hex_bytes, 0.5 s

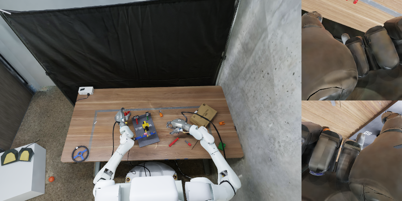R 133 1284 580, -36 93 -8, 32 4 -95, 43, tips -45 -139 233, -42 -191 235, -13 -144 130, 6 -146 130, 25 -150 123. L -222 1269 746, 29 71 64, -85 -10 51, 47, tips -40 135 237, -39 190 237, -12 143 138, 9 144 134, 28 149 125. Camera 1391, -1 83 56, 100 2 0

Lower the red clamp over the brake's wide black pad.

8097FF7FE80080080084A80080080080080080080080080080080080080080080091089396574C7D96417A8800800800800800800800800800800800800800800800
